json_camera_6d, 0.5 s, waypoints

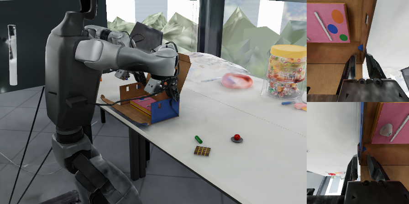R 74 -14 1119, 31 79 53, -57 -29 77, 21. L -46 -78 1276, 30 79 54, -57 -30 77, 21. Camera 479, -1 -93 -37
{"right": {"position": [0.074, -0.014, 1.119], "rotation": [-0.765, 0.535, -0.359, -0.567, -0.294, 0.769], "gripper": 0.021}, "left": {"position": [-0.046, -0.078, 1.276], "rotation": [-0.766, 0.537, -0.354, -0.567, -0.303, 0.766], "gripper": 0.021}}

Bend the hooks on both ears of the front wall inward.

{"right": {"position": [0.062, -0.030, 1.100], "rotation": [-0.772, 0.522, -0.363, -0.562, -0.295, 0.772], "gripper": 0.043}, "left": {"position": [-0.049, -0.100, 1.269], "rotation": [-0.754, 0.567, -0.331, -0.565, -0.303, 0.767], "gripper": 0.042}}
